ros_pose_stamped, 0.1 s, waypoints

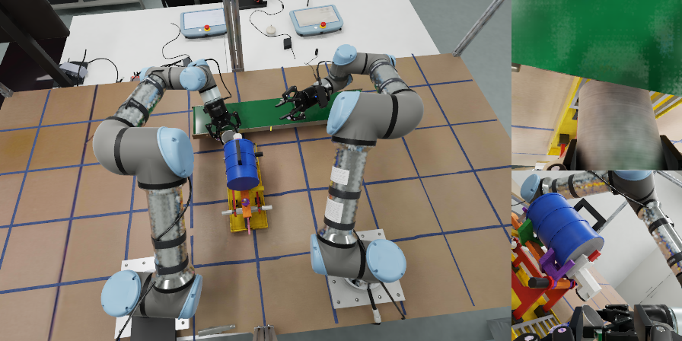R 581 -160 201, -41 91 2, 64 28 71, 48. L 545 50 94, -65 -27 -71, 38 -92 0, 71. Camera -36 -11 1019, 42 -3 -91, -11 -99 -2
right_pose: {position: {x: 0.5807, y: -0.1602, z: 0.2013}, orientation: {x: -0.122, y: -0.691, z: -0.587, w: 0.404}}
right_gripper: {position: 0.0482}
left_pose: {position: {x: 0.5450, y: 0.0497, z: 0.0941}, orientation: {x: 0.907, y: 0.181, z: -0.374, w: 0.074}}
left_gripper: {position: 0.0705}

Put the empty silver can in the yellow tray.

right_pose: {position: {x: 0.5812, y: -0.1609, z: 0.2013}, orientation: {x: -0.125, y: -0.691, z: -0.587, w: 0.402}}
right_gripper: {position: 0.0479}
left_pose: {position: {x: 0.5314, y: 0.0392, z: 0.0915}, orientation: {x: 0.907, y: 0.182, z: -0.373, w: 0.076}}
left_gripper: {position: 0.0307}
